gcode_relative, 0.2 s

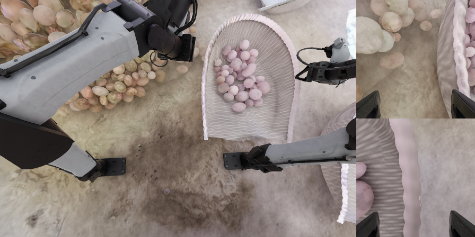R 327 -558 138, 40 -6 -92, -16 -99 0, 65. L 390 -38 211, 49 -38 -78, -31 -92 25, 66. Camera 53 1 573, 25 -4 -97, -4 -100 3

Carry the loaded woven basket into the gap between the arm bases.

T1 G91 G1 X-0.3 Y0.3 Z0.4 A0.0 B-0.1 C-0.2 S64.9
T2 G91 G1 X8.6 Y-39.0 Z-16.0 A-2.2 B-2.3 C0.4 S65.2
